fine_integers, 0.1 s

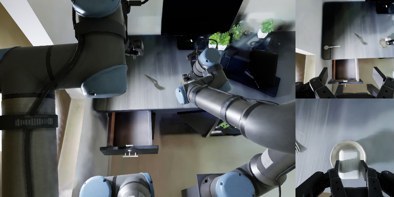R 563 -197 292, 30 1 -95, 15 -99 3, 44. L 378 141 700, 42 1 -91, 0 -100 -2, 87. Camera -32 60 1146, 49 -1 -87, -2 -100 -1
56259,-19721,29212,30867,2380,4748,4364,37839,14108,69992,-30536,76,-6689,8729

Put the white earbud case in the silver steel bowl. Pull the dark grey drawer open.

56256,-19722,29208,30868,2380,4742,322,37852,14128,70482,-30681,-108,-6731,8729
